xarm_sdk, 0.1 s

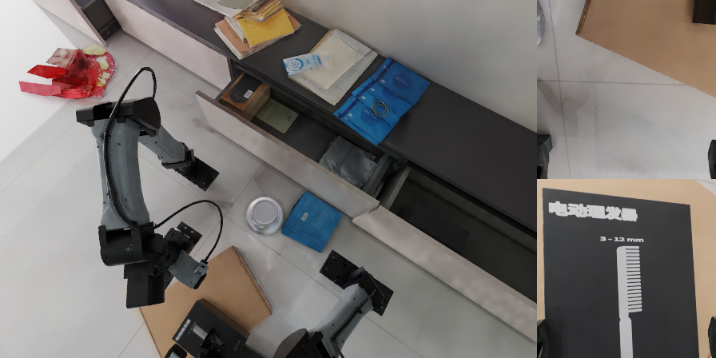R -386 -62 176, 27 42 -87, 95 4 31, 96. L -217 112 277, 2 -9 -100, -100 -5 -1, 98. Camera -103 -79 959, 26 18 -95, 57 -82 0
right.set_servo_cartesian([-386.4, -62.4, 175.8, 160.5, -22.6, 100.1])
right.set_gripper_position(832)
left.set_servo_cartesian([-217.0, 111.7, 277.3, -179.3, -5.1, -87.3])
left.set_gripper_position(849)

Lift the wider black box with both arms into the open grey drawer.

right.set_servo_cartesian([-406.3, -75.6, 161.0, 162.0, -22.1, 101.1])
right.set_gripper_position(835)
left.set_servo_cartesian([-220.7, 110.4, 277.3, -179.4, -4.8, -87.3])
left.set_gripper_position(850)
